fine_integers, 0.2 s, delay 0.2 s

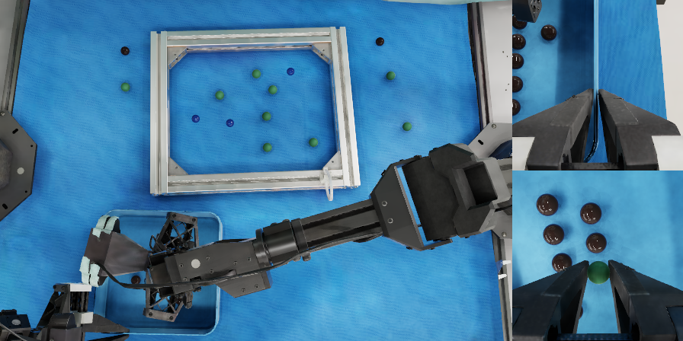R -152 135 34, 4 27 -96, 98 -17 -1, 14. L -258 193 62, 0 -73 -68, -100 0 0, 3. Camera -159 11 791, 21 -3 -98, 2 -100 3
-15171,13509,3405,-22527,-18847,-3054,1391,-25806,19341,6158,17363,-17380,7606,262

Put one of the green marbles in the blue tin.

-15029,13233,2028,-22667,-19009,-2976,0,-25813,19329,6157,17350,-17398,7617,0
